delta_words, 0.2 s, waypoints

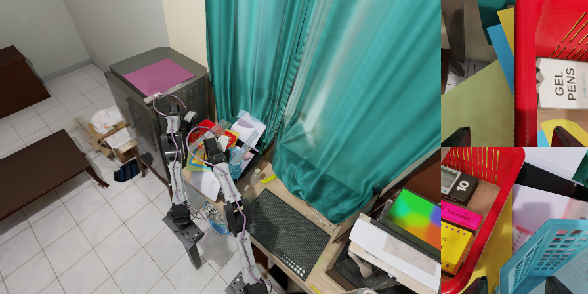R 20 927 716, 31 62 72, 94 -9 -32, 30. L -159 1008 967, 56 71 42, 76 -24 -60, 42. Camera 1264, 0 78 63, 100 0 0

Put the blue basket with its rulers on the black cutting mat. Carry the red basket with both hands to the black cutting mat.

R left 5 down 5 away 3 ccw 2 tipleft 1 close 1 L right 6 up 1 away 1 tipaway 1 close 5
